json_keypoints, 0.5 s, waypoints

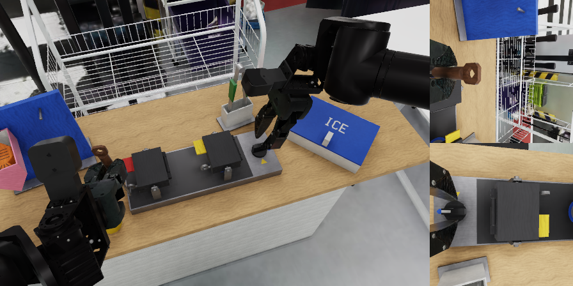R 552 -167 180, 1 31 -95, 100 -2 1, 30. L 516 166 294, 82 -16 -56, -13 -99 10, 16. Camera 155 77 835, 53 -17 -83, -30 -95 0
{"right": {"points": [550.7, -204.1, 293.7, 527.2, -166.3, 179.5, 577.2, -167.2, 179.9]}, "left": {"points": [417.9, 185.3, 360.6, 513.5, 148.4, 295.7, 518.1, 184.0, 292.1]}}

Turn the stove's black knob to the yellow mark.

{"right": {"points": [550.7, -204.3, 293.7, 527.4, -166.4, 179.5, 576.9, -167.3, 179.8]}, "left": {"points": [409.9, 211.6, 385.7, 509.0, 193.2, 319.8, 509.8, 213.1, 318.4]}}
